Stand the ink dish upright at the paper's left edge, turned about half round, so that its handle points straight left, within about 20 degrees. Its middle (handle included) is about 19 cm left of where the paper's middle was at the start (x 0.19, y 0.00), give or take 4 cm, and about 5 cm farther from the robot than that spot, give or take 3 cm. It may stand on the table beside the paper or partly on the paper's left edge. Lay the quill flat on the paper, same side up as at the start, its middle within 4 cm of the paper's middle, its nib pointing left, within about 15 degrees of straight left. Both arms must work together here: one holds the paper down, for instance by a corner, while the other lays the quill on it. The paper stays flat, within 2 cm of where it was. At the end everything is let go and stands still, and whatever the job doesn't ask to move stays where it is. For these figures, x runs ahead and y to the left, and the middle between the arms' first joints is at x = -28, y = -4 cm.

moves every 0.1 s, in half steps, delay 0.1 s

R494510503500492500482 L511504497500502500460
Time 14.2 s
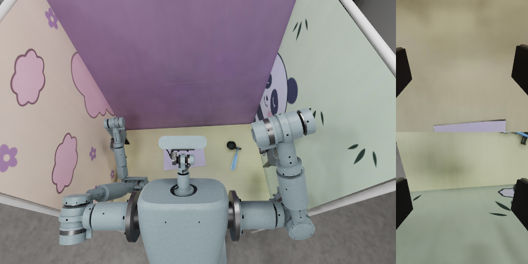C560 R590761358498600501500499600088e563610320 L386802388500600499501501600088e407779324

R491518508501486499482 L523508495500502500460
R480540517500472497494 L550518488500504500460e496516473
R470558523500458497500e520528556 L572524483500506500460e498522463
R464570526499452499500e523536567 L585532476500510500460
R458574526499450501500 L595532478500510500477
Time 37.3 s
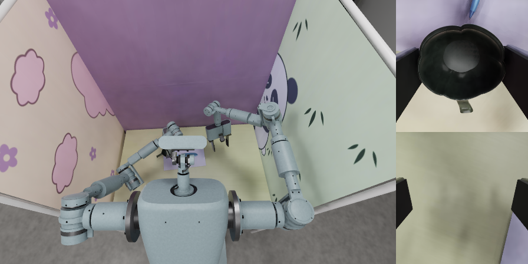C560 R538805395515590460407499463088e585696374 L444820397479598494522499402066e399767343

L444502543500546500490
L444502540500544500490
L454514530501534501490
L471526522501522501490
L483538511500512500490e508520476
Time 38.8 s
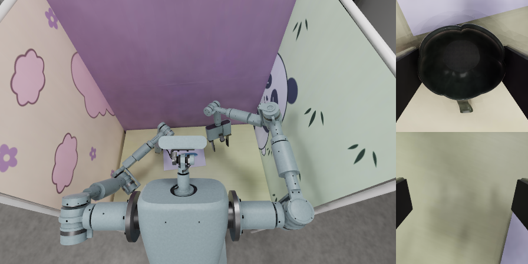C560 R538805395515590460407499463088e585696374 L433830406479598503489500401069e396772338

L500500500500500500523
L500488500500500500515
L500476500e519504493
L503448500e527498499
L511426500
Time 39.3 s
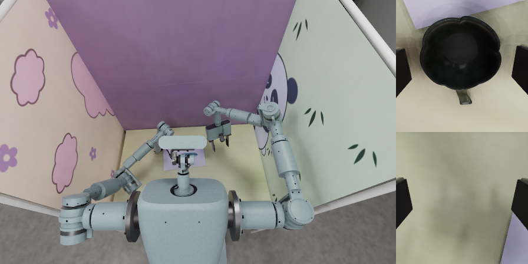C560 R538805395515590460407499463088e585696374 L432824405478598502490500401088e398771338

L520418500
L524416502
L521438502
L516460502
L508482500
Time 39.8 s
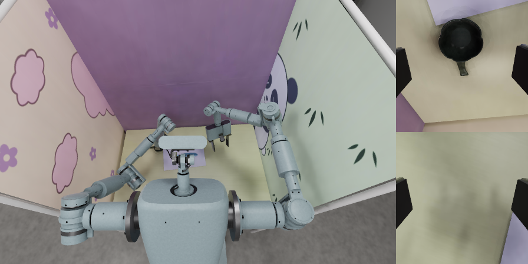C560 R538805395515590460407499463088e585696374 L437807405479598502489500401088e403768342

L503496500
hold
hold
hold
hold
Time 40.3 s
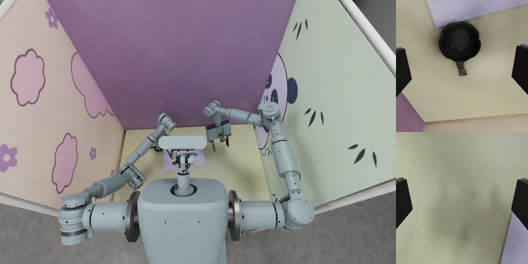C560 R538805395515590460407499463088e585696374 L437807405479598502489500401088e405767342

hold
hold
hold
hold
hold
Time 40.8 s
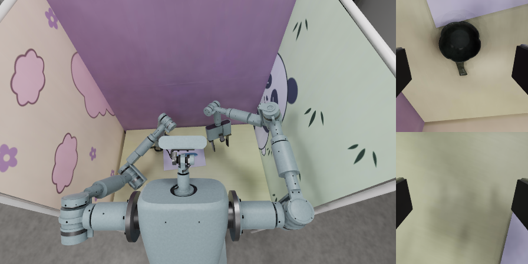C560 R538805395515590460407499463088e585696374 L437807405479598502489500401088e405767342

hold
hold
hold
hold
hold
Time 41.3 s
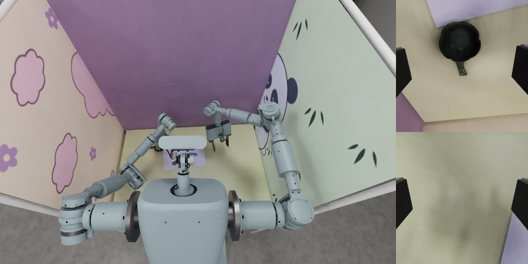C560 R538805395515590460407499463088e585696374 L437807405479598502489500401088e405767342

done
